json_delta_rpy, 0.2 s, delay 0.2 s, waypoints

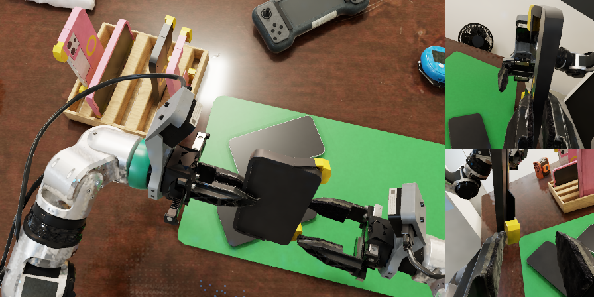R 232 -65 145, 10 100 -3, 91 -10 -40, 46. L 235 22 209, -8 -100 0, -92 7 39, 10. Camera 120 25 705, 31 7 -95, 22 -98 0

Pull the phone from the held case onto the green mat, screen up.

{"right": {"position": {"x": -3.4, "y": 19.6, "z": 59.1}, "rotation": {"roll": 1.2, "pitch": -0.8, "yaw": 1.0}, "grip": 0.38}, "left": {"position": {"x": -0.1, "y": -0.8, "z": 0.6}, "rotation": {"roll": -0.4, "pitch": 0.1, "yaw": 0.0}, "grip": 0.00}}
